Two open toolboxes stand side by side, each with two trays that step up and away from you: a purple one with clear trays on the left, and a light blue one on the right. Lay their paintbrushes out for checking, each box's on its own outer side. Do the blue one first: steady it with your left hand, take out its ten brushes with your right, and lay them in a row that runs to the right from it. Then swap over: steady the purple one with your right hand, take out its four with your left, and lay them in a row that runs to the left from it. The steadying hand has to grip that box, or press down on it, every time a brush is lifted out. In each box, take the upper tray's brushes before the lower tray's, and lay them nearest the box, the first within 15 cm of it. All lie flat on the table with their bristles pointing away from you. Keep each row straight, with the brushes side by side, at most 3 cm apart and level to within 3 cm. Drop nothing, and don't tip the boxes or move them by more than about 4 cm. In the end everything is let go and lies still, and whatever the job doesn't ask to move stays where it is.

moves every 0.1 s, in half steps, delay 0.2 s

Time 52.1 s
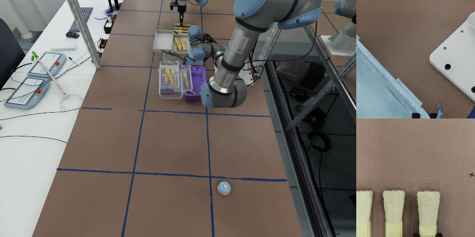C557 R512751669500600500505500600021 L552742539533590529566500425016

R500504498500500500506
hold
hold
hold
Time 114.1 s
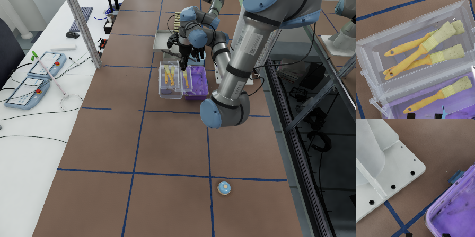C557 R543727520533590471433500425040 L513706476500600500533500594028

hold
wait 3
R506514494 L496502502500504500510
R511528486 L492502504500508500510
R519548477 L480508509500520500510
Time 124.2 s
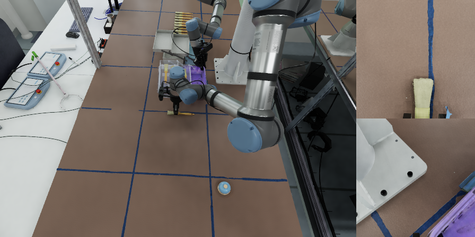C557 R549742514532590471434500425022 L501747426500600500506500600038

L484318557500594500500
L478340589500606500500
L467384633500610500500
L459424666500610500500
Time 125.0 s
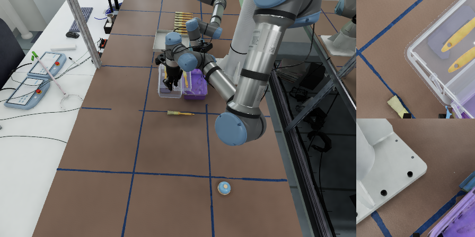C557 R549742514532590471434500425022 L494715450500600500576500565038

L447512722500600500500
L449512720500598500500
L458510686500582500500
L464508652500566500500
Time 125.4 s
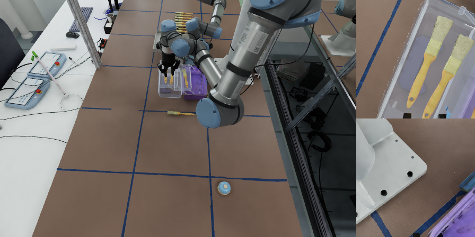C557 R549742514532590471434500425022 L488716477500600500596500528038

L476506601500544500500
L486504561500526500500
L493502532500514500500
L497500514500508500500
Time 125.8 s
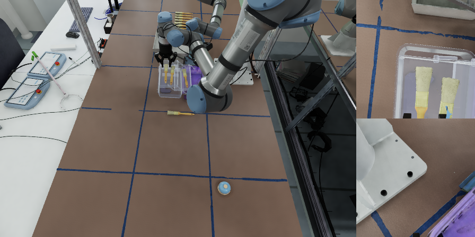C557 R549742514532590471434500425022 L484717494500600500600500503038

L498500506
hold
hold
hold
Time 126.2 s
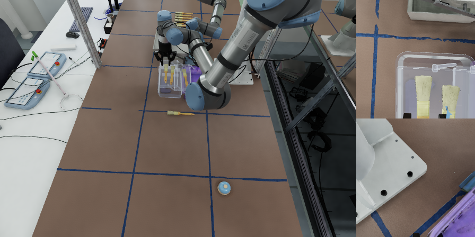C557 R549742514532590471434500425022 L484717496500600500600500500038

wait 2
L500516500
L500534502
L500552502
L500568500
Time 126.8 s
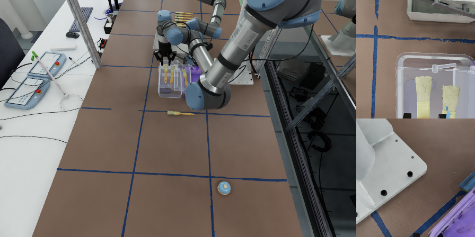C557 R549742514532590471434500425022 L483718496500600500600500499038

L500562498
L500552498
L500538498
L500526498
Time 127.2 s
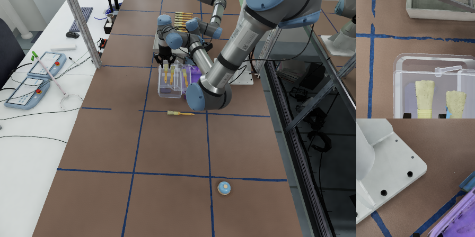C557 R549742514532590471434500425022 L483725496500600500600500499038

L500516498
L502510498
L502506498500500500462
L502506496500500500462
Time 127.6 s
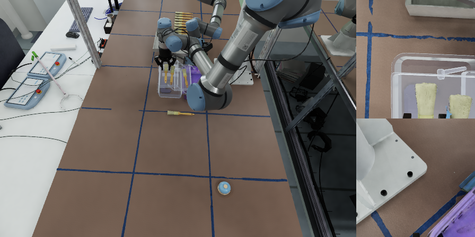C557 R549742514532590471434500425022 L483728497500600500600500499038

L500504496500500500462
hold
L500488498498500500472
L500472500498500500480
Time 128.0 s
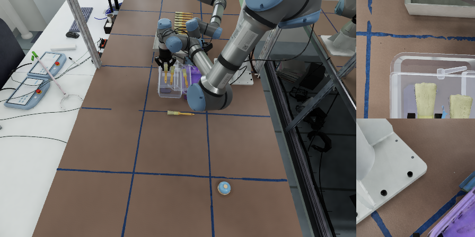C557 R549742514532590471434500425022 L483728496500600500600500499021

L500448494498500500480
L498424492500500500480
L495422482
L495428474
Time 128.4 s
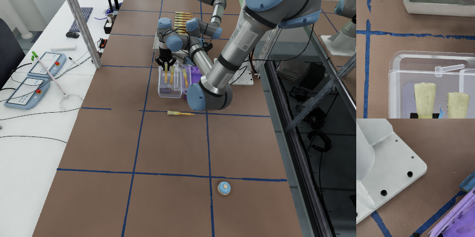C557 R549742514532590471434500425022 L484726496500600499600500499021

L495446478
L495464482
L496478490
L498486494
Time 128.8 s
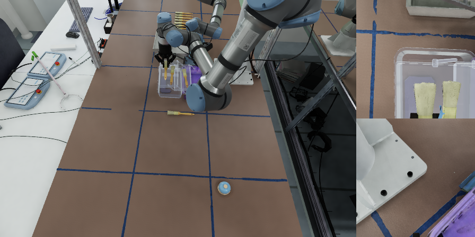C557 R549742514532590471434500425022 L484719493500600500600500499021

L498492498
L498494498
L498496500
hold
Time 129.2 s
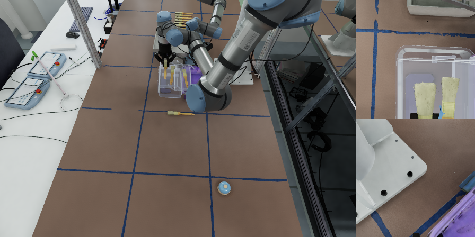C557 R549742514532590471434500425022 L484717492500600500600500499021

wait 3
L504500488500490500490
L507500472500482500490
L515496431500458500490
L522494395500438500490
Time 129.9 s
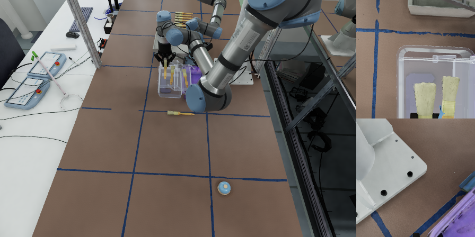C557 R549742514532590471434500425022 L483716492500600500600500501020

L530492361500420500490
L536490340500406500490
L537488326500400500490
L539486320500396500490
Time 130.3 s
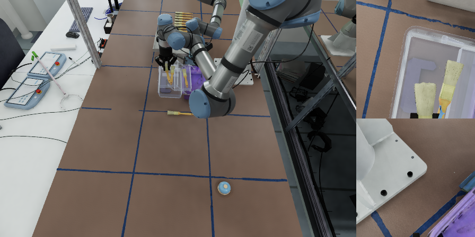C557 R549742514532590471434500425022 L486716481500600500597500523020

L541486318500394500490
L541486316500392500490
L543494316500392500490
L542502314500392500490
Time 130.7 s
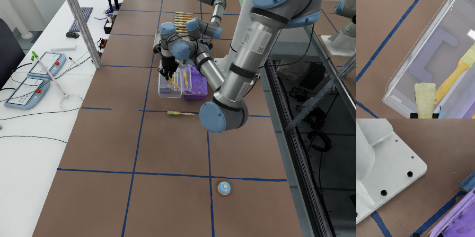C557 R549742514532590471434500425022 L491714457500600500575500566020

L541534318500396500490
L541564322500400500490
L536606342500414500490
L532638361500426500490
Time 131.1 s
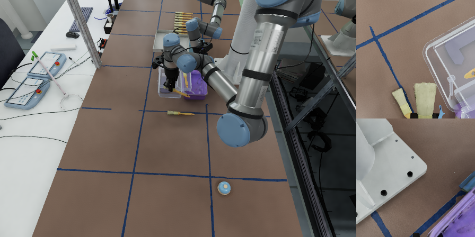C557 R549742514532590471434500425022 L495715438500600500544500590020

L526660389500444500490
L523672415500460500490
L518658441500474500490
L512642461500484500490
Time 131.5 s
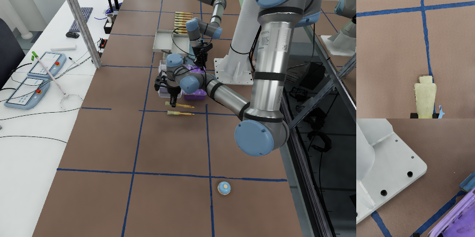C557 R549742514532590471434500425022 L498730421500600500514500599020

L509606478500492500490
L508578488
L506550496
L504532498
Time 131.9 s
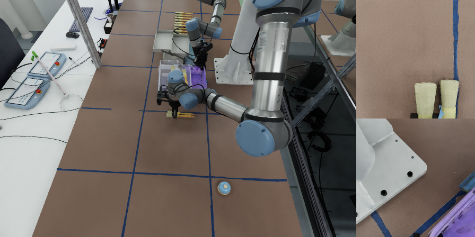C557 R549742514532590471434500425022 L499747415500600500505500600020

L504520500500500500518
L502512500500500500518
L502508500500500500518
L502504500500500500518
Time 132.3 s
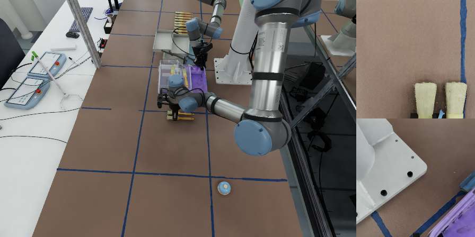C557 R549742514532590471434500425022 L500751415500600500505500600020

L502504500500500500516
hold
hold
hold
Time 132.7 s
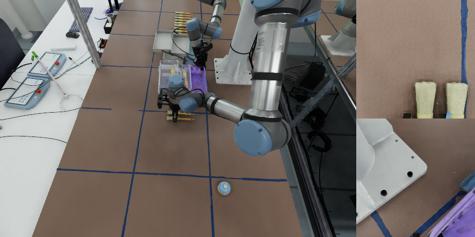C557 R549742514532590471434500425022 L500752415500600500505500600038

L502480500
L500460500
L500410510500514500500
L497366518500528500500
L494334542500554500490
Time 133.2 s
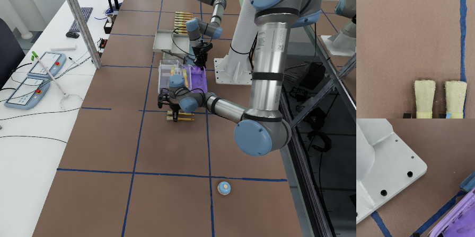C557 R549742514532590471434500425022 L500750415500600500505500600038

L493316562500576500490
L492326590500592500490
L491340612500602500490
L488376641500608500500
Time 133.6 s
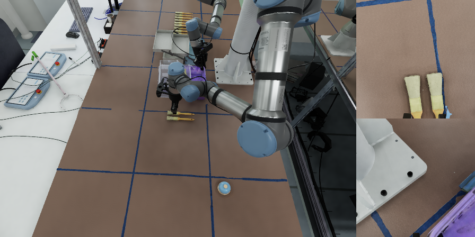C557 R549742514532590471434500425022 L500733419500600500524500597035

L487404663500612500500
L484442685500612500500
L484470703500612500500
L485492715500610500500
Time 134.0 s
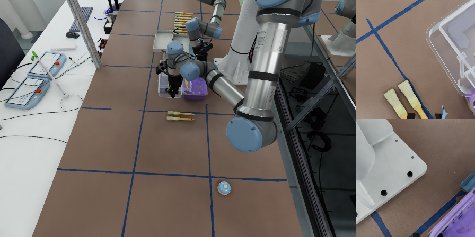C557 R549742514532590471434500425022 L498716438500600500568500574028

L485506721500610500500
L485510721500608500500
L485514719500606500500
L487512685500588500500
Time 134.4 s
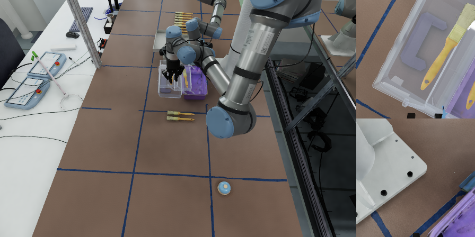C557 R549742514532590471434500425022 L496715460500600500591500541028

L490508651500572500500
L492504600500548500500
L496502560500530500500
L497500532500516500500
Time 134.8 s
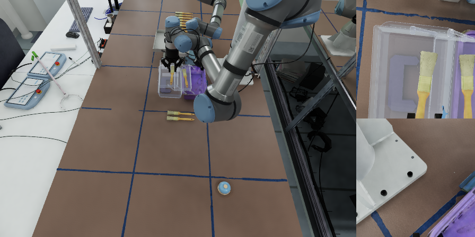C557 R549742514532590471434500425022 L494717485500600500600500500028

L499500516500508500500
L498500506
hold
hold
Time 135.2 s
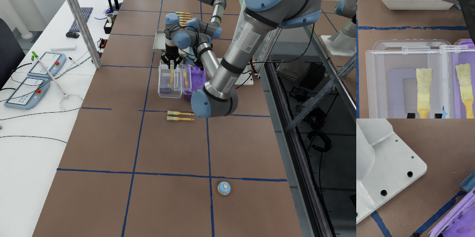C557 R549742514532590471434500425022 L494717489500600500600500494028

hold
hold
hold
L500516500
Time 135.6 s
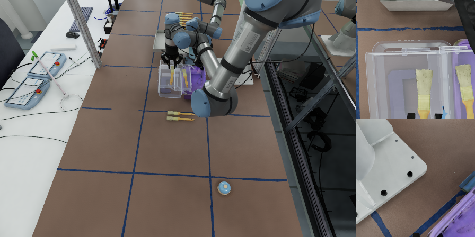C557 R549742514532590471434500425022 L494717489500600500600500493028

L500532500
L500552500
L502568500
L502562500
L502552500
L502538500
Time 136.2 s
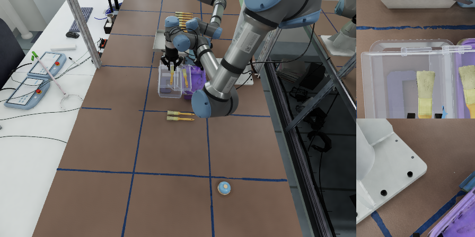C557 R549742514532590471434500425022 L494723489500600500600500493028

L502526498
L502516498
L500510498
L500506498500500500472
